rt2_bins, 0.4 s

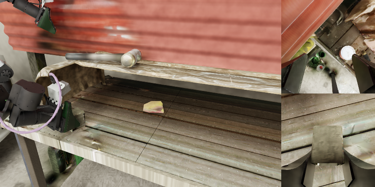R 313 -220 42, 79 52 -34, 54 -84 -5, 46. L 276 295 309, 84 0 -54, 0 -100 -1, 87. Camera 337 -847 408, 32 85 -41, 94 -35 0

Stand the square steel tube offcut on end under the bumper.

0 126 118 138 126 187 82 247 128 128 128 128 128 128 0
